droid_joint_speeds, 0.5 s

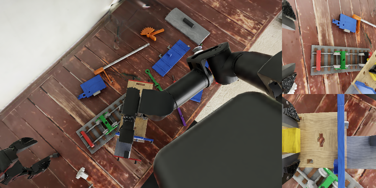R joints -33 -25 76 -111 59 46 94, 286 -30 124, -3 0 -100, 85 53 -2, 52. L joints -44 60 -54 -75 11 -8 -71, 457 311 208, 2 -54 -84, -99 11 -9, 69. Camera 180 48 953, 18 -20 -96, -75 -66 0

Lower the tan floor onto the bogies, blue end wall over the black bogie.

[-0.40, -0.25, 0.03, 0.26, -0.56, -1.03, -0.34, 0.86, 0.00, 0.00, 0.00, 0.00, 0.00, 0.00, 0.00, 0.15]
